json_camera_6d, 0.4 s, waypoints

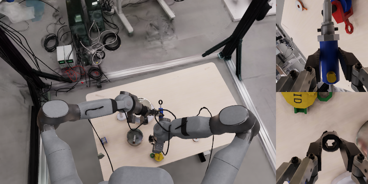R 94 304 1265, -11 37 92, -98 -19 -4, 29. L 137 137 1253, 72 25 64, -67 1 75, 26. Camera 1315, 2 -46 -89
{"right": {"position": [0.094, 0.304, 1.265], "rotation": [-0.156, 0.908, -0.388, -0.981, -0.188, -0.045], "gripper": 0.029}, "left": {"position": [0.137, 0.137, 1.253], "rotation": [-0.178, 0.969, -0.169, -0.666, 0.008, 0.746], "gripper": 0.026}}

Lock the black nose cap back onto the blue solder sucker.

{"right": {"position": [0.094, 0.303, 1.258], "rotation": [-0.180, 0.935, -0.305, -0.960, -0.235, -0.154], "gripper": 0.000}, "left": {"position": [0.087, 0.142, 1.242], "rotation": [-0.068, 0.980, -0.185, -0.727, 0.078, 0.682], "gripper": 0.000}}
